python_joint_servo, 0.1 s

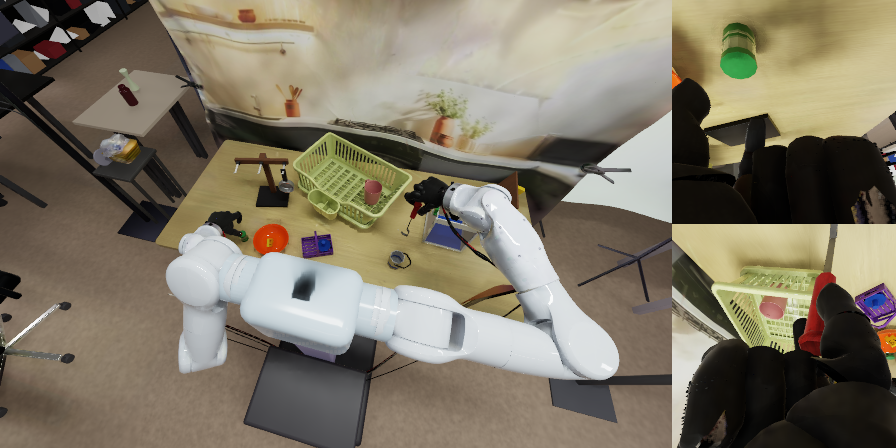R joints -73 -6 76 -122 -15 -25 30, 392 -223 337, -19 33 -93, -87 -50 0, 15, tips 19 -127 204, 13 -160 187, -4 -126 111, 10 -126 101, 20 -115 89. L joints 123 -83 -128 -117 76 -25 -24, 300 432 94, 23 -43 -87, 88 48 0, 46, tips 0 128 201, 10 181 193, -1 135 104, 16 126 89, 28 121 85. Camera -138 -92 1042, 50 12 -86, 24 -97 0
right.servo_j([-1.273, -0.108, 1.330, -2.136, -0.264, -0.431, 0.516])
right.gripper.move(0.015)
right.move_thumb(0.019, -0.127, 0.204)
right.move_index(0.013, -0.160, 0.187)
right.move_middle(-0.004, -0.126, 0.111)
right.move_ring(0.010, -0.126, 0.101)
right.move_little(0.020, -0.115, 0.089)
left.servo_j([2.145, -1.450, -2.239, -2.038, 1.319, -0.434, -0.414])
left.gripper.move(0.046)
left.move_thumb(0.000, 0.128, 0.201)
left.move_index(0.010, 0.181, 0.193)
left.move_middle(-0.001, 0.135, 0.104)
left.move_ring(0.016, 0.126, 0.089)
left.move_little(0.028, 0.121, 0.085)

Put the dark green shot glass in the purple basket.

right.gripper.move(0.000)
right.move_index(0.012, -0.160, 0.187)
left.servo_j([2.147, -1.453, -2.247, -2.015, 1.319, -0.434, -0.392])
left.gripper.move(0.049)
